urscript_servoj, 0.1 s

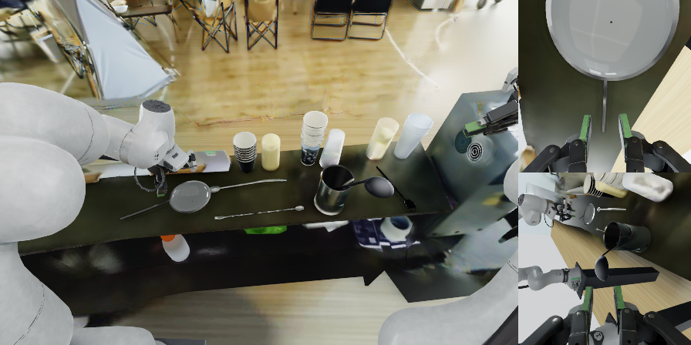R joints -36 40 -11 -62 51 57 -53, 544 -538 361, -4 88 -48, 29 -45 -85, 28. L joints 5 11 -3 -131 23 135 54, 501 371 117, -9 26 -96, -92 -39 -2, 36. Camera -5 -6 868, 61 4 -79, 4 -100 -2
servoj([-0.6340, 0.7020, -0.1906, -1.0862, 0.8953, 0.9899, -0.9197]) # right
rq_move(176) # right
servoj([0.0805, 0.1904, -0.0440, -2.2915, 0.3997, 2.3640, 0.9391]) # left
rq_move(153) # left

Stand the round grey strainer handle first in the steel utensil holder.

servoj([-0.6326, 0.7046, -0.1901, -1.0820, 0.8964, 0.9879, -0.9130]) # right
rq_move(175) # right
servoj([0.0851, 0.2190, -0.0329, -2.2965, 0.4461, 2.3739, 0.9582]) # left
rq_move(155) # left
